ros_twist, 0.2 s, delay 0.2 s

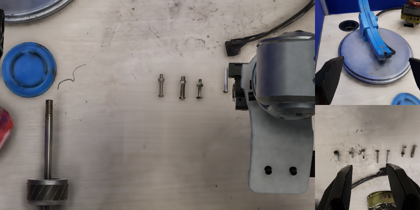R 216 -83 79, -4 -2 -100, 1 100 -2, 38. L 286 224 92, 93 -21 -31, -22 -98 2, 82. Camera 172 -2 694, 5 4 -100, 5 -100 -4

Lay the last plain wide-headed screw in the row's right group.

right_twist: {linear: {x: 0.001, y: 0.002, z: 0.000}, angular: {x: 0.00, y: 0.00, z: 0.00}}
right_gripper: {position: 0.040}
left_twist: {linear: {x: 0.000, y: 0.000, z: 0.000}, angular: {x: 0.00, y: 0.00, z: 0.00}}
left_gripper: {position: 0.082}
